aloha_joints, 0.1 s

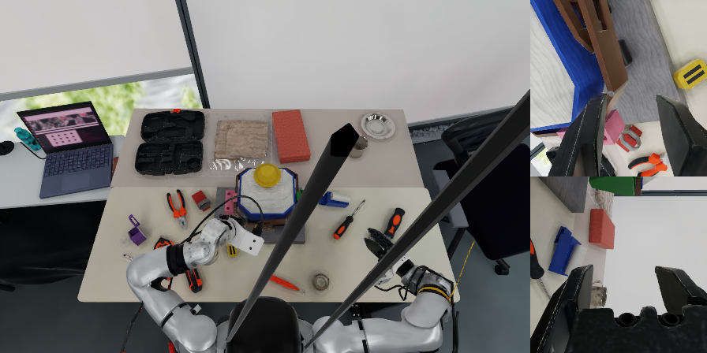R joints -87 -104 128 27 -29 -56 -62, 265 -291 170, 80 57 -21, 17 12 98, 48. L joints -83 63 -54 -34 -1 45 -76, 286 62 178, 37 -27 -89, -77 45 -46, 32. Camera -2 0 981, 49 -1 -87, -1 -100 0
[-1.443, 1.107, -0.946, -0.599, -0.012, 0.793, -1.320, 0.39, -1.527, -1.817, 2.239, 0.476, -0.510, -0.975, -1.076, 0.59]

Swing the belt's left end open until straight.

[-1.473, 1.093, -0.970, -0.596, 0.023, 0.806, -1.324, 0.37, -1.527, -1.817, 2.239, 0.476, -0.510, -0.975, -1.076, 0.59]
